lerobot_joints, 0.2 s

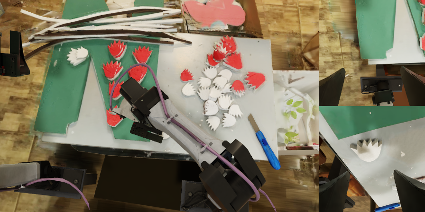R joints 48 100 73 -61 0 -29, 203 -77 68, 1 2 -100, 97 -23 1, 70. L joints 11 86 110 -88 5 10, 272 324 296, 44 0 -90, 0 -100 0, 87. Camera 51 -84 840, 28 3 -96, 11 -99 0
{"right_j1.pos": 48.3, "right_j2.pos": 100.2, "right_j3.pos": 72.8, "right_j4.pos": -61.3, "right_j5.pos": -0.2, "right_j6.pos": -28.7, "right_grip.pos": 80, "left_j1.pos": 11.2, "left_j2.pos": 85.7, "left_j3.pos": 109.7, "left_j4.pos": -88.1, "left_j5.pos": 5.0, "left_j6.pos": 9.9, "left_grip.pos": 100}

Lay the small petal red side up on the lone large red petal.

{"right_j1.pos": 47.7, "right_j2.pos": 97.6, "right_j3.pos": 70.4, "right_j4.pos": -59.5, "right_j5.pos": -2.6, "right_j6.pos": -32.7, "right_grip.pos": 80, "left_j1.pos": 11.2, "left_j2.pos": 85.7, "left_j3.pos": 109.7, "left_j4.pos": -88.1, "left_j5.pos": 5.0, "left_j6.pos": 9.9, "left_grip.pos": 100}
